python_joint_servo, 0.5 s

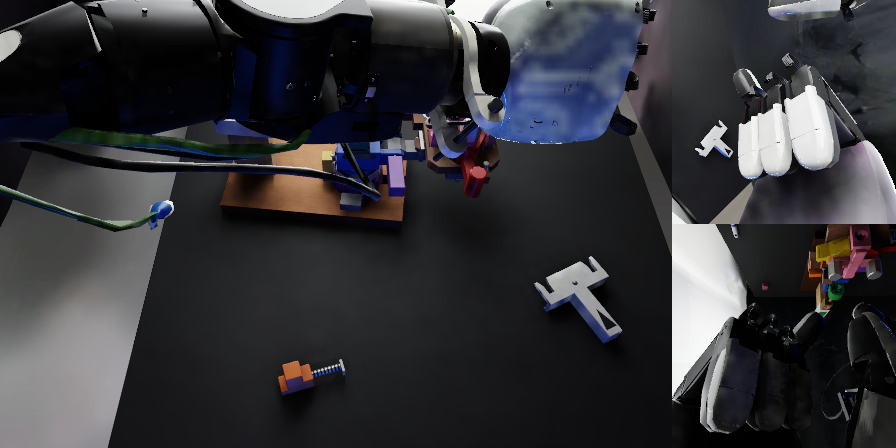R joints 8 -83 119 44 -58 -99, 537 -143 201, -55 62 -56, -83 -50 27, 20, tips 40 95 67, 43 49 71, 23 74 4, 38 72 -10, 49 71 -26. L joints 13 -81 68 101 -19 38, 476 -96 164, 42 -12 -90, -14 -99 7, 69, tips 30 -119 77, 32 -25 80, 17 -76 7, 31 -76 -4, 42 -80 -24. Camera 138 46 463, 56 0 -83, -4 -100 -3
right.servo_j([0.137, -1.449, 2.083, 0.776, -1.017, -1.722])
right.gripper.move(0.020)
right.move_thumb(0.040, 0.095, 0.067)
right.move_index(0.043, 0.049, 0.071)
right.move_middle(0.023, 0.074, 0.004)
right.move_ring(0.038, 0.072, -0.010)
right.move_little(0.049, 0.071, -0.026)
left.servo_j([0.226, -1.410, 1.181, 1.771, -0.334, 0.661])
left.gripper.move(0.069)
left.move_thumb(0.030, -0.119, 0.077)
left.move_index(0.032, -0.025, 0.080)
left.move_middle(0.017, -0.076, 0.007)
left.move_ring(0.031, -0.076, -0.004)
left.move_little(0.042, -0.080, -0.024)

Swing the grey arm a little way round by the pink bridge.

right.gripper.move(0.026)
right.move_index(0.043, 0.050, 0.071)
right.move_middle(0.023, 0.074, 0.005)
left.servo_j([0.172, -1.437, 1.234, 2.154, -0.381, 0.153])
left.gripper.move(0.076)
left.move_thumb(0.031, -0.119, 0.077)
